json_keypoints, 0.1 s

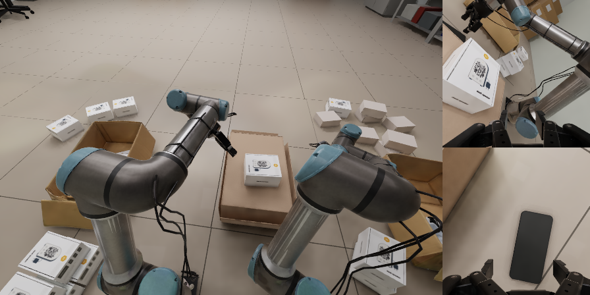R 564 -454 101, 1 4 -100, 47 -88 -3, 87. L 449 24 355, -58 -71 -40, -57 0 82, 46. Camera -87 50 948, 69 3 -72, 6 -100 1
{"right": {"points": [563.3, -458.4, 220.4, 538.7, -406.5, 102.3, 589.2, -500.8, 98.8]}, "left": {"points": [518.5, 108.8, 403.1, 430.2, 23.6, 382.2, 467.6, 23.7, 328.0]}}

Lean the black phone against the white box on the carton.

{"right": {"points": [561.3, -475.4, 173.3, 545.3, -424.5, 53.1, 577.6, -527.1, 53.5]}, "left": {"points": [518.4, 109.0, 402.9, 430.3, 23.7, 381.9, 467.6, 23.7, 328.0]}}
